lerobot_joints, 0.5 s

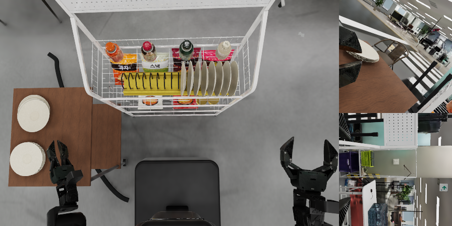R joints 85 -25 -43 -152 -48 -15 -10, 319 -410 365, 100 -10 -1, -10 -100 0, 94. L joints 56 14 26 -115 -18 -2 9, 286 520 89, 89 37 -25, 6 -65 -75, 14. Camera 313 -10 1097, 10 3 -99, -1 -100 -4
{"right_j1.pos": 84.9, "right_j2.pos": -25.4, "right_j3.pos": -43.1, "right_j4.pos": -151.6, "right_j5.pos": -47.5, "right_j6.pos": -15.0, "right_j7.pos": -10.5, "right_grip.pos": 100, "left_j1.pos": 55.8, "left_j2.pos": 13.8, "left_j3.pos": 25.9, "left_j4.pos": -115.0, "left_j5.pos": -18.4, "left_j6.pos": -1.8, "left_j7.pos": 9.3, "left_grip.pos": 15}

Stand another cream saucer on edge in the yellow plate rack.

{"right_j1.pos": 84.9, "right_j2.pos": -25.4, "right_j3.pos": -43.1, "right_j4.pos": -151.6, "right_j5.pos": -47.5, "right_j6.pos": -15.0, "right_j7.pos": -10.5, "right_grip.pos": 100, "left_j1.pos": 73.1, "left_j2.pos": 10.3, "left_j3.pos": 45.4, "left_j4.pos": -110.8, "left_j5.pos": -35.7, "left_j6.pos": -12.8, "left_j7.pos": 3.9, "left_grip.pos": 16}
